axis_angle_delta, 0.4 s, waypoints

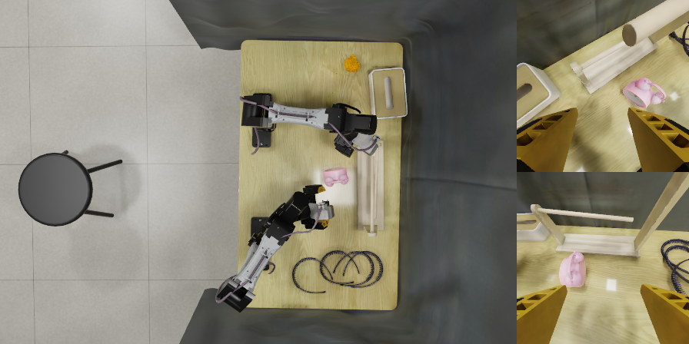R 221 -67 154, 78 16 -61, 15 -99 -5, 94. L 323 148 181, 38 -36 -85, -54 -83 11, 65. Camera 28 108 2028, -2 -3 -100, 100 1 -2

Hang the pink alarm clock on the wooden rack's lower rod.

right position: -0.9 3.8 -5.0; rotation: -0.01 -0.98 -0.20 7.7
left position: 3.2 1.2 1.0; rotation: -0.25 -0.31 -0.92 27.4; gripper: 6.6
